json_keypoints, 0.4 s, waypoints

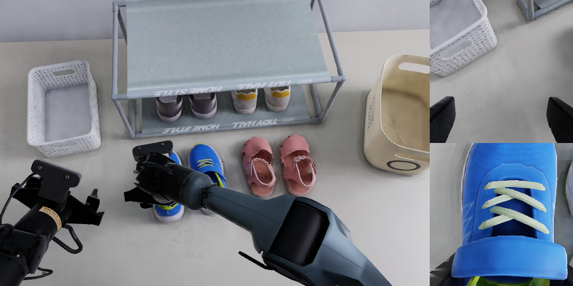R 268 113 41, 16 3 -99, 20 -98 0, 60. L 253 293 128, 68 1 -73, -27 -93 -26, 82. Camera 9 8 855, 43 0 -90, 0 -100 0
{"right": {"points": [248.4, 109.4, 159.5, 259.9, 152.4, 41.2, 276.0, 74.4, 41.2]}, "left": {"points": [171.1, 292.0, 215.9, 239.3, 245.2, 115.1, 266.6, 340.1, 141.2]}}

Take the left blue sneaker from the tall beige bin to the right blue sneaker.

{"right": {"points": [251.3, 110.2, 154.3, 267.8, 133.4, 36.1, 275.8, 94.7, 36.2]}, "left": {"points": [171.1, 291.9, 215.9, 239.1, 244.5, 114.9, 266.7, 340.6, 141.3]}}
